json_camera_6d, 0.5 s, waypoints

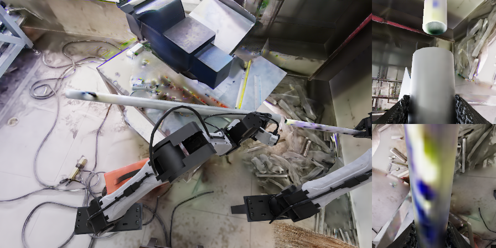R 669 35 748, -11 29 95, -17 94 -30, 25. L 323 -19 766, 79 -35 50, -8 76 65, 40. Camera 699, 3 -42 -90
{"right": {"position": [0.669, 0.035, 0.748], "rotation": [0.980, 0.194, 0.050, -0.171, 0.938, -0.301], "gripper": 0.025}, "left": {"position": [0.323, -0.019, 0.766], "rotation": [0.605, 0.551, -0.576, -0.075, 0.759, 0.647], "gripper": 0.040}}

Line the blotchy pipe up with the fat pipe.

{"right": {"position": [0.669, 0.034, 0.750], "rotation": [0.982, 0.184, 0.049, -0.161, 0.939, -0.303], "gripper": 0.000}, "left": {"position": [0.323, -0.020, 0.764], "rotation": [0.609, 0.548, -0.573, -0.079, 0.761, 0.644], "gripper": 0.000}}
